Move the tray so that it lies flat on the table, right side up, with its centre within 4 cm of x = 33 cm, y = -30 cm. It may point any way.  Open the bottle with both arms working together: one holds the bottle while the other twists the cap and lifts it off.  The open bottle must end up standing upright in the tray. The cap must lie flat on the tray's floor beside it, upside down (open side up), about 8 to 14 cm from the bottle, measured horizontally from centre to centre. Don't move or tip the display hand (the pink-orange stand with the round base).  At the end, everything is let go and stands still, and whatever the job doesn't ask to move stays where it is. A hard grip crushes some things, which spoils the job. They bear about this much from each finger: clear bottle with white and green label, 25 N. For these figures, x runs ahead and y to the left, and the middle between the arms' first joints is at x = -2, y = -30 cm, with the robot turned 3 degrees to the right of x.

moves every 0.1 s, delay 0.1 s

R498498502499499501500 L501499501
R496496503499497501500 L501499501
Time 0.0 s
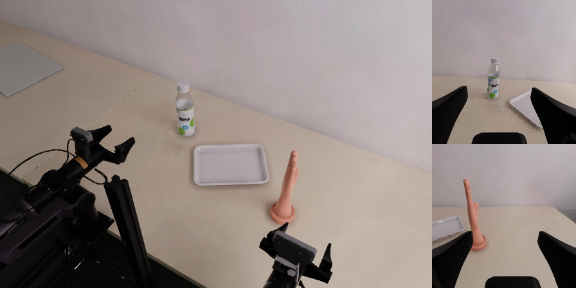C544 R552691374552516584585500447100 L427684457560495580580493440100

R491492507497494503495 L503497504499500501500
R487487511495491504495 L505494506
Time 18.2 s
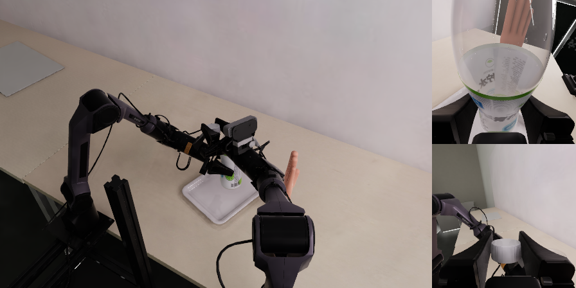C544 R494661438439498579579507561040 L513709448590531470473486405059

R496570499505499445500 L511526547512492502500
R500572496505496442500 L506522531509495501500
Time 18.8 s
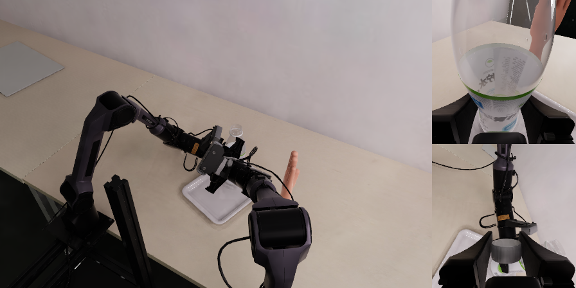C544 R494691438453542577546437563040 L516722461591537480480495402059

R513551493501487449500 L501506507503499498500
R514549495500485447500 L501505507
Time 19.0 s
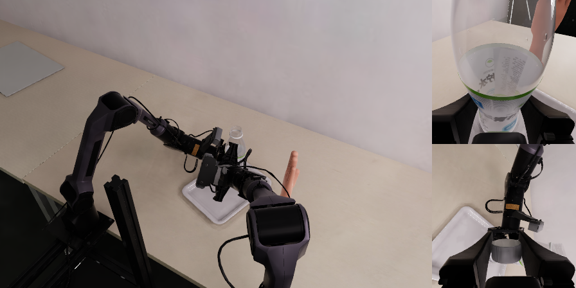C544 R496700437462554575522426564040 L516723461591536480480496402059

R515548496499483444500 L500504507
R516544498497481442500 L499504506502499501525
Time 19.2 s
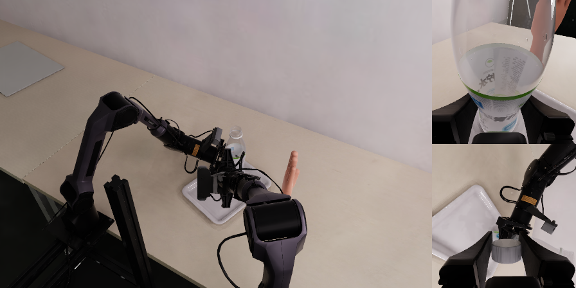C544 R499708436473564572494424565040 L517723461592534480480496402059

R517540499496479441500 L499504506502499502525
R515534500494478443500 L499504506502499502530
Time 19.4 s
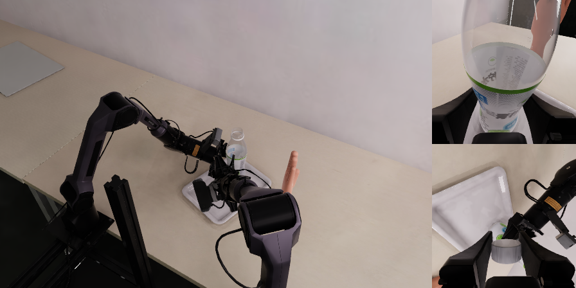C544 R501715436487571569463432563040 L517724461592535480480496402076

R514529500492477444500 L499502507502499501517
R510525500492480450500 L493499507502499501508
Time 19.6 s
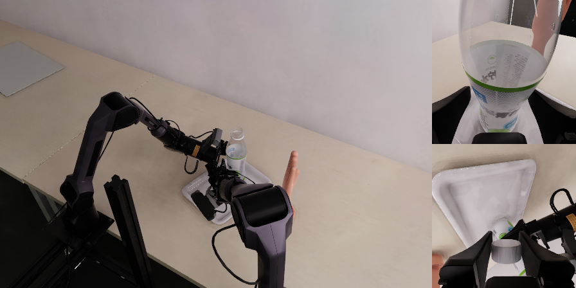C544 R503721436500575566435450557040 L517724461592535480481496402095

R507522501492481455500 L487497506
R500520503493484465500 L475492507
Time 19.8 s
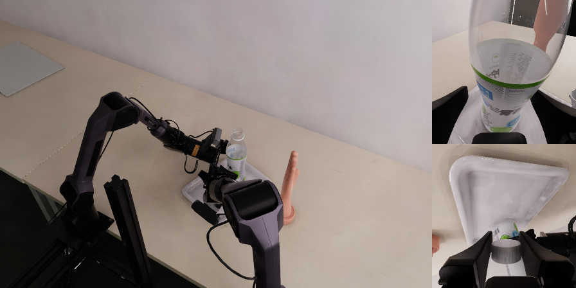C544 R504726436514576563418472551040 L516725462592536481482496402099

R495519505494485472500 L465486506502501502500
R491521507496491483500 L461479505502502502500
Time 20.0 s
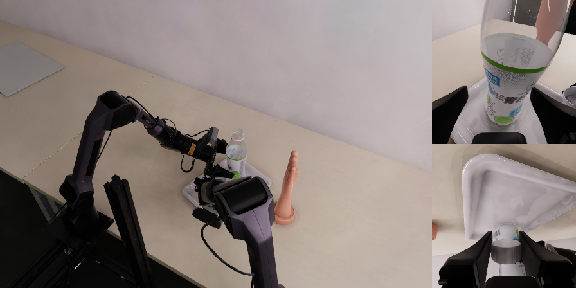C544 R504729437522575562411490544040 L512724464591537483483496402099

R489523509498495491500 L461474503501502502500
R491520508499498496500 L469477500500502502500
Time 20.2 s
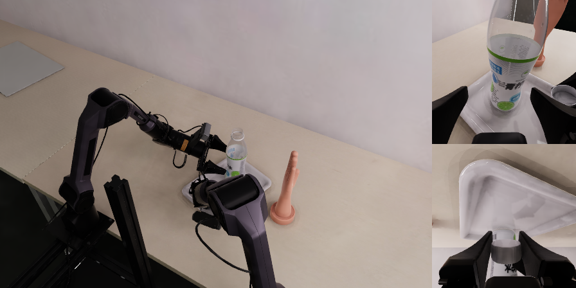C544 R503733438525575562408499539040 L505721466591539483483498402099

R493517505 L477481498
R495512502 L487488496
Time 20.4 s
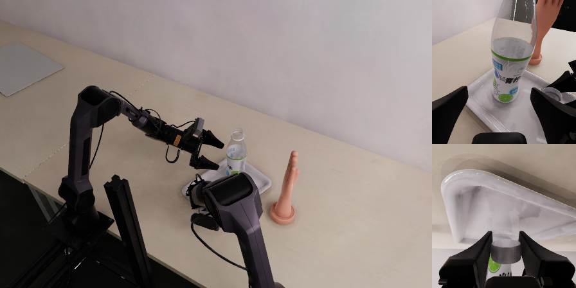C544 R501737439526575561408501538040 L500718468590540484483498401099

R497509501 L493492494
R498505500 L497494494
